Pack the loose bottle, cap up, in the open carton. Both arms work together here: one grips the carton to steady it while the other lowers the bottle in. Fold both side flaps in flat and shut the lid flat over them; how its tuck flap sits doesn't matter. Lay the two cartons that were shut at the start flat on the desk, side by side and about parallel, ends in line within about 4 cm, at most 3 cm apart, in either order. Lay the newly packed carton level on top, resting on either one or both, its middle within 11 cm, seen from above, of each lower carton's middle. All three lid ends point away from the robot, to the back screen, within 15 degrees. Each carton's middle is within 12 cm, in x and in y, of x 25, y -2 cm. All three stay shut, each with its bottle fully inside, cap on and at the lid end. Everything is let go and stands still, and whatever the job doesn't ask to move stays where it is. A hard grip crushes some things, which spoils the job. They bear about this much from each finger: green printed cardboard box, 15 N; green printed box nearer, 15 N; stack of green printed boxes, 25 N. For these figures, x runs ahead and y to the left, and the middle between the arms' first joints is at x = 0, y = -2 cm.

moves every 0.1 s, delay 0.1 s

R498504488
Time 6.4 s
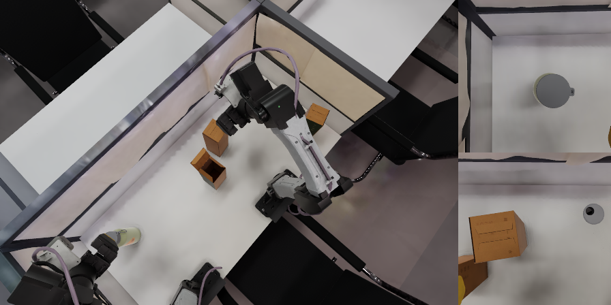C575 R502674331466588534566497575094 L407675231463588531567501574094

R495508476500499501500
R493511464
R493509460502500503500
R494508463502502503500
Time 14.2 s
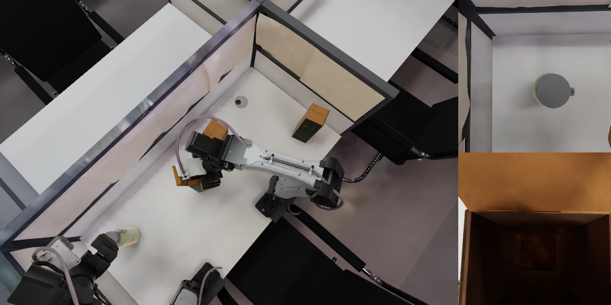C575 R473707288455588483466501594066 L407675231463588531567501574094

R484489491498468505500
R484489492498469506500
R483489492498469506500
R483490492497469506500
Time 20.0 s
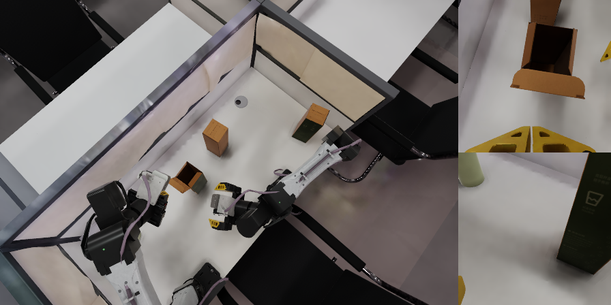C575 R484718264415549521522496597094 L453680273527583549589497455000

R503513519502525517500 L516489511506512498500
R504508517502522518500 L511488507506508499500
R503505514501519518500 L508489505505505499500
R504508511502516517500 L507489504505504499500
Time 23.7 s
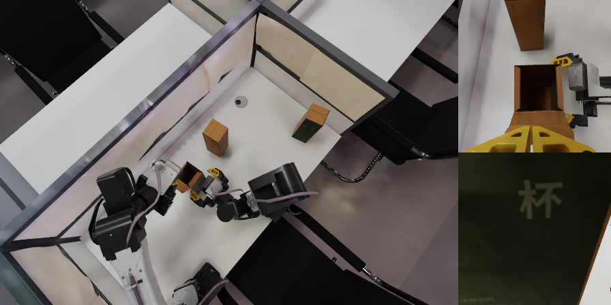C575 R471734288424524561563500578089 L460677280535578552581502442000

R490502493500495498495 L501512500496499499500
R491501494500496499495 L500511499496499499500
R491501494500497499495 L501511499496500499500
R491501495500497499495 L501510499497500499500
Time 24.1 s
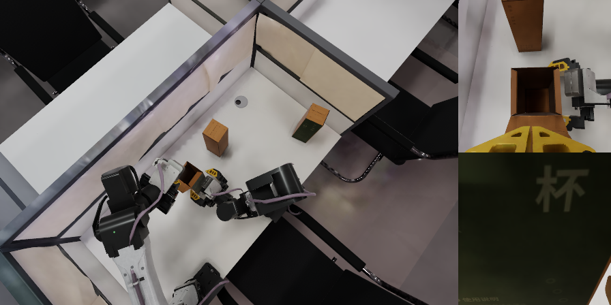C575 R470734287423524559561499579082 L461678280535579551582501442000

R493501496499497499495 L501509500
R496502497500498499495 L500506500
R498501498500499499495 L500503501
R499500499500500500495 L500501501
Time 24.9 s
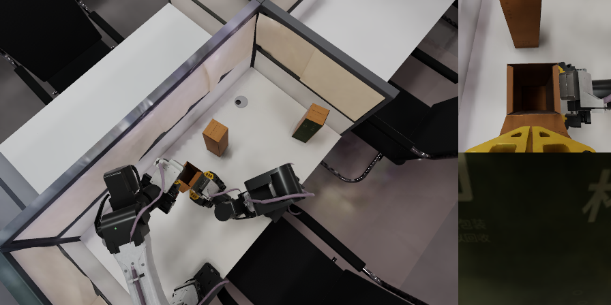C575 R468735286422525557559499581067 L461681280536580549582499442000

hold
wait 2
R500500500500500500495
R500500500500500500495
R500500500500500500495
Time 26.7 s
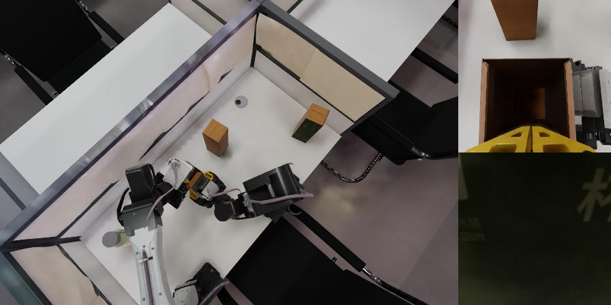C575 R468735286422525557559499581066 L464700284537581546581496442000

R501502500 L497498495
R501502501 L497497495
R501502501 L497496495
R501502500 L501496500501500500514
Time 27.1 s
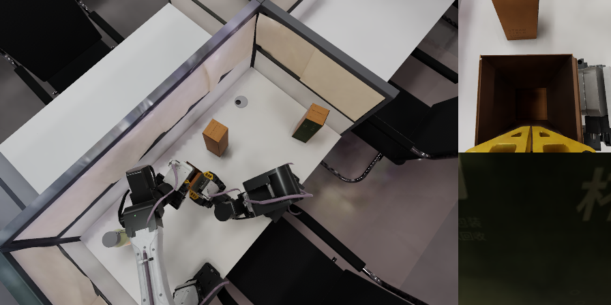C575 R468735286422525557559499581066 L464701283537580547581498441000

R501502499 L504495504501500500513
R501502500 L506494508501500501522
R501502500 L507492512501499501515
L508491514502499501519
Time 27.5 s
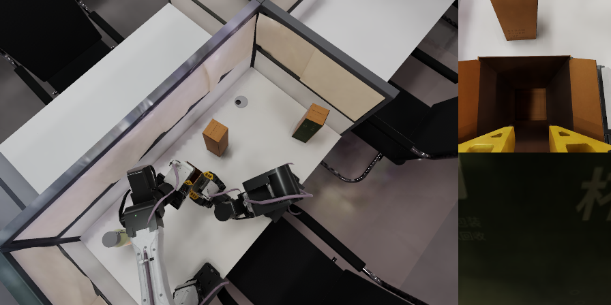C575 R468735286422525558559499581066 L465701284537580547581497441023

L506488516502499500513
L504488512502499500507
L502490509
L499475505
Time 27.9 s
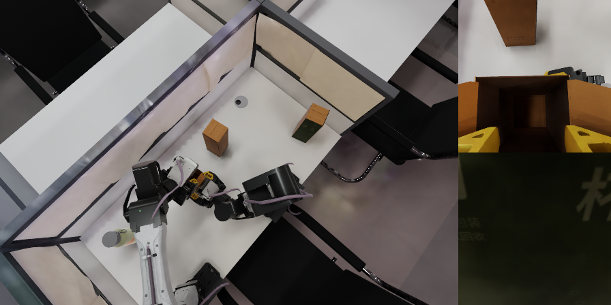C575 R468735286422525558559499581066 L467700286536580547581498441040

L497460504
L497462505504500501500
L494464502505500501506
L493469496502500500506
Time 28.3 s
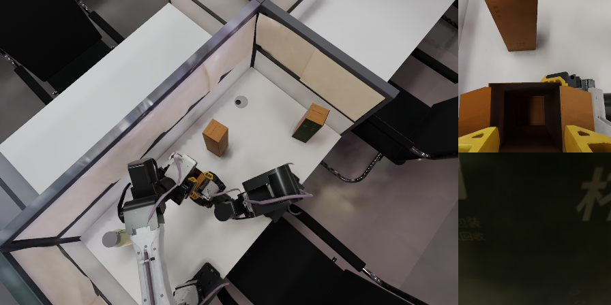C575 R468735286422525558559499581066 L467692286536581547581497442041

L491467496
L491469498504500501500
L493474499504501500500
L495480501504501500500
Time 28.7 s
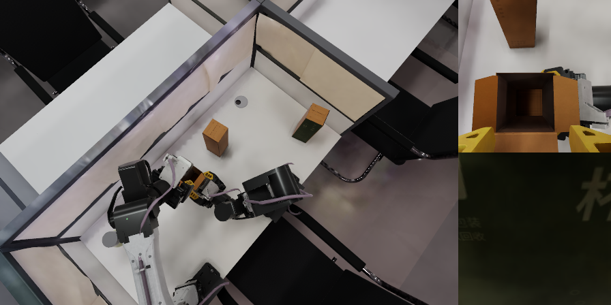C575 R468735286422525558559499581066 L465685283535581546582497442045

L495483501503501500500
L496484499
L496484499503501499500
L496483500504501499500
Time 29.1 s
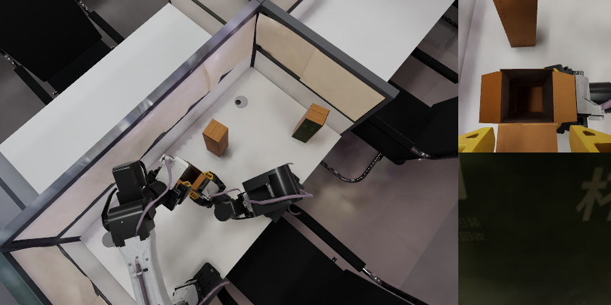C575 R468735286422525558559499581066 L463682282535581546582497442045

L496483499503501499500
L496483499503501500500
L497486501504501500500
L498489502503501500500
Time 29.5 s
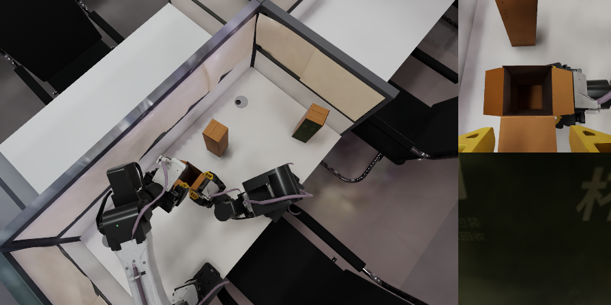C575 R468735286422525558559499581066 L462680280535581547582497442045

L499490502503501499500
L499490502503501499500
L499490503503501500500
L499490503503501500500
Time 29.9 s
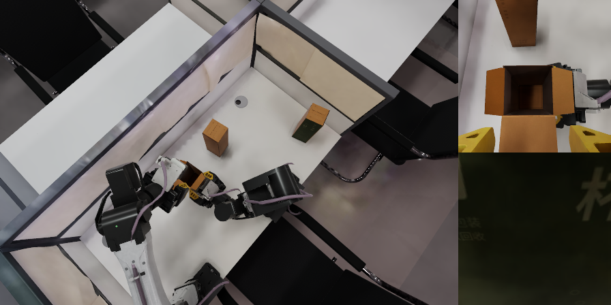C575 R468735286422525558559499581066 L462679280535581547582498442045

L499493502
L500497501
hold
hold
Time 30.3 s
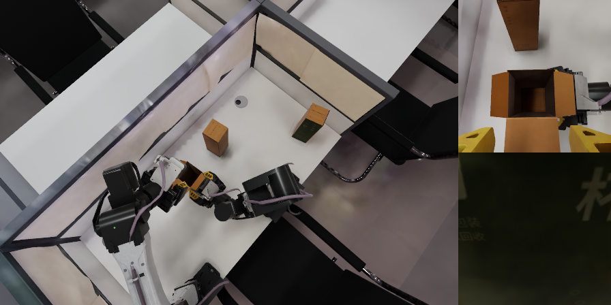C575 R468735286422525558559499581066 L462677281536580548581499442045

hold
L494501494501496499521
L489503489501492499521
L482507480502486498523
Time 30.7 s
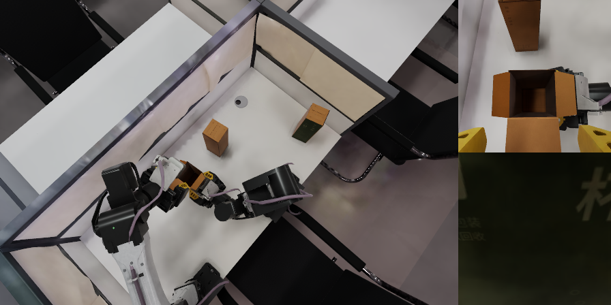C575 R468735286422525558559499581066 L461677281535579549582499443061

L480508472503482498514
L477509466503478497507
L476511465503476497500
L474514465503475496500
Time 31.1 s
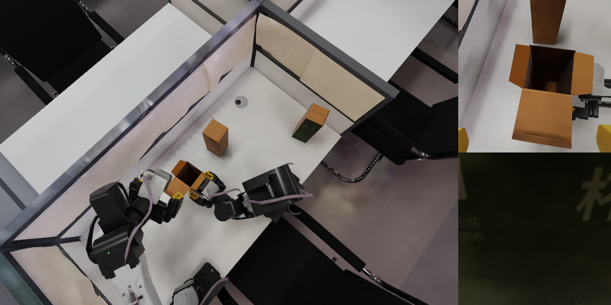C575 R468735286422525558559499581066 L453679274526576560591501458079

L473516466502475496500
L473517466502475497500
L473517466502475497500
L472518466503475497500
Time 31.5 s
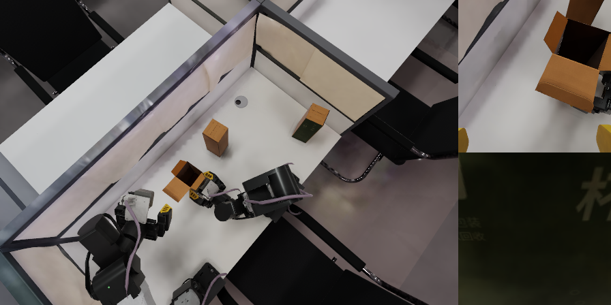C575 R468735286422525558559499581066 L443681263511572569599501483079

L471518466503474498500
L473519466503475498500
L473519466503475498500
L472519466503475498500
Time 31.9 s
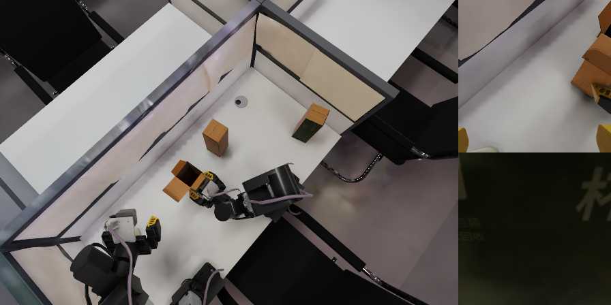C575 R468735286422525558559499581066 L433684253492567574600501510079

L473519467503475498500
L474519468503477499500
L477519471503479499500
L483517477502483498500
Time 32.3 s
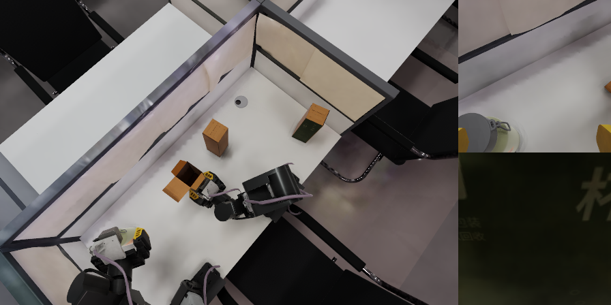C575 R468735286422525558559499581066 L423687242472563573594501535079

L487516482501486498500
L488515484501487498500
L489515485501488499500
L491515486500489498500
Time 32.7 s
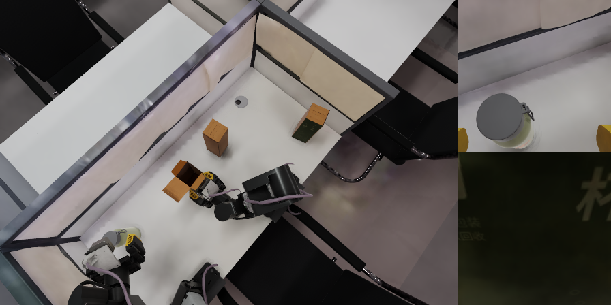C575 R468735286422525558559499581066 L418689237462561570588501547079

L493514487500491498500
L494513489500492499500
L495513490500493499500
L496512491500493499500
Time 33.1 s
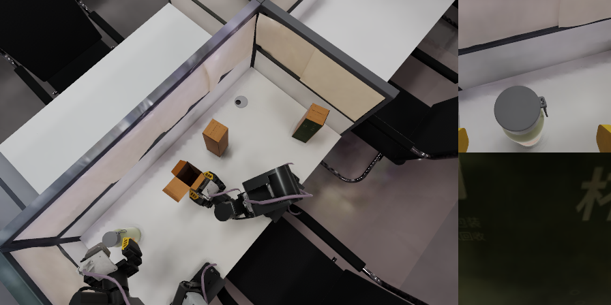C575 R468735286422525558559499581066 L415690234457560568585500553079

L495513490500492499500
L495513491500493499500
L497512492499494498500
L499512494499495498500
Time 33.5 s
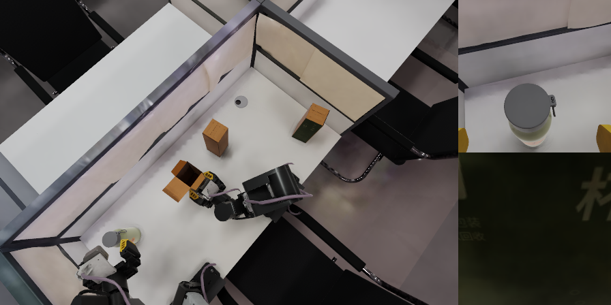C575 R468735286422525558559499581066 L413690232454558567582500557079

L499511495499496498500
L500511496499496498500
L500511496499496498500
L500509496499497499500
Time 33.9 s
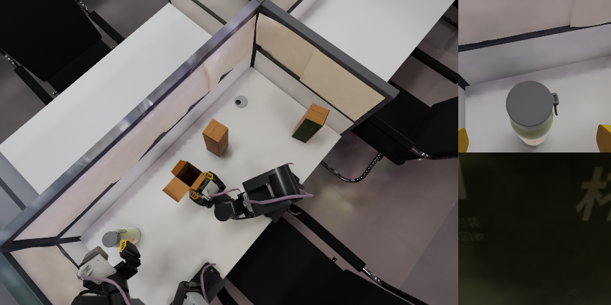C575 R468735286422525558559499581066 L413692232453559566581499558079

L500505498
L500502499
hold
hold
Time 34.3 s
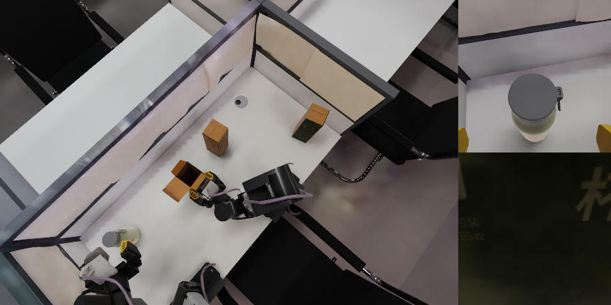C575 R468735286422525558559499581066 L413693231452560564580499560079

hold
L494509508501500501495
L488517516503500502495
L488525519503500500488
L489529519502500498491
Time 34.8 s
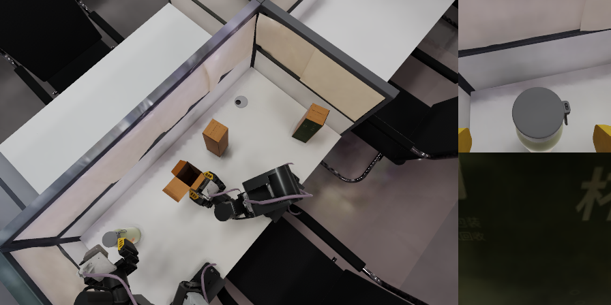C575 R468735286422525558559499581066 L410695234449555566580502560073

L490527516501499497490
L491523514501499497494
L495514508
L498509503
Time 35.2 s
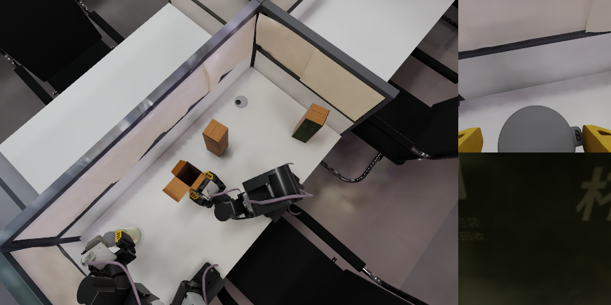C575 R468735286422525558559499581066 L406702239449553568580501560061

L500504501
L500502502
L501502502
L501502502
L500502502500500500474
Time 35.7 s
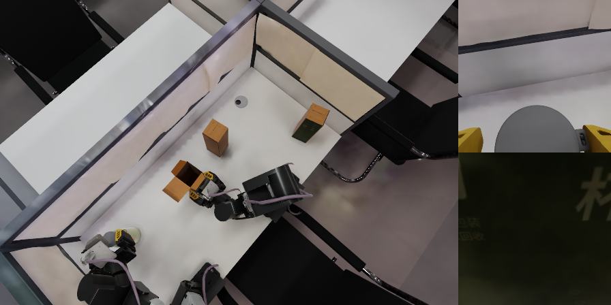C575 R468735286422525558559499581066 L406704240449554567580499561061

L500502501500500500474
L500502500499500500488
L500502500499500499490
L500502500499500499490
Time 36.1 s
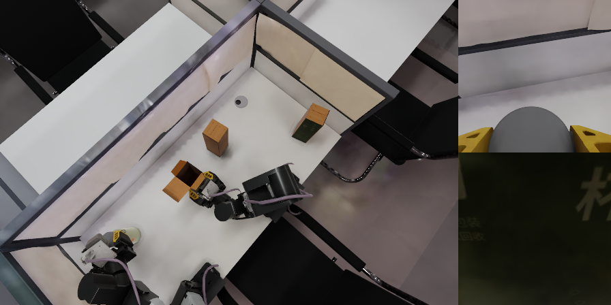C575 R468735286422525558559499581066 L406704240449554567580500560045

L500501499500500500491
L501485500
L501470501500502500490
L505450509501508501490
L506430519504515505490
L509413529508522510490
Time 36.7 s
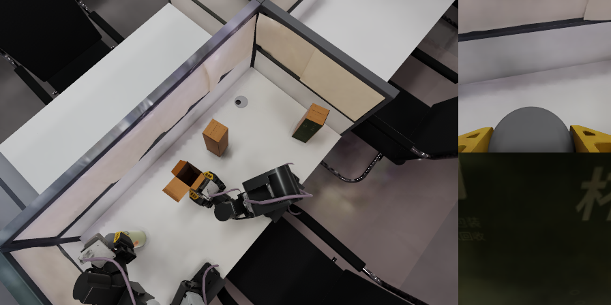C575 R468735286422525558559499581066 L408701240455561565580495559045

L508425526510520512490
L513427528510522511490
L521428529508525507490
L524417535509528508490
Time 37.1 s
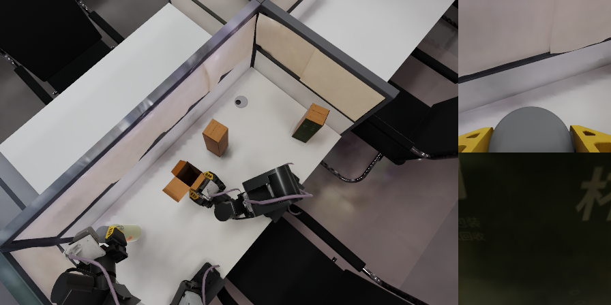C575 R468735286422525558559499581066 L410685246466559573589495545045

L519428527511522510490
L523430527511522510490
L529431527509524507490
L535423534511528507490
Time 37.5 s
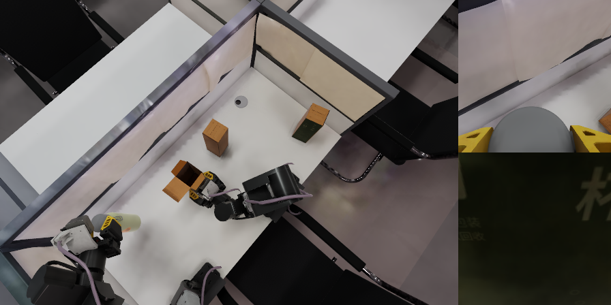C575 R468735286422525558559499581066 L415669254482557580596494526045

L527437525512521508490
L532438524512522507490
L540441526510524505490
L547434535512528505490
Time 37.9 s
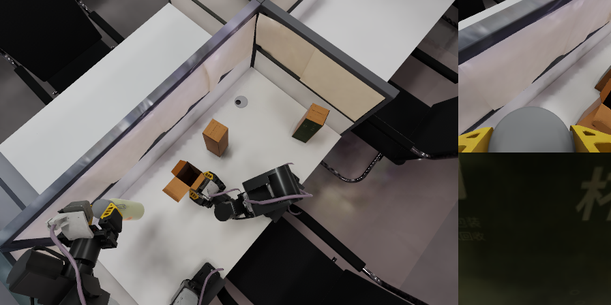C575 R468735286422525558559499581066 L423655263498554584600494506045

L549442531513527505490
L547451526512524504490
L545459521511521502490
L532467513510515502490
